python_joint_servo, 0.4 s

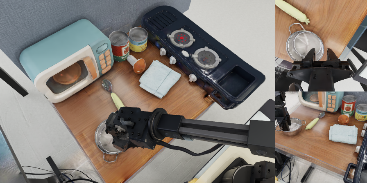R joints 30 11 26 2 51 -89, 256 150 62, 2 1 -100, -89 -45 -2, 31. Camera 154 198 545, 36 -29 -89, -61 -79 1
arm.servo_j([0.526, 0.191, 0.451, 0.028, 0.898, -1.545])
arm.gripper.move(0.031)

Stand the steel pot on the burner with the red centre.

arm.servo_j([0.512, 0.291, 0.476, 0.033, 0.802, -1.557])
arm.gripper.move(0.027)
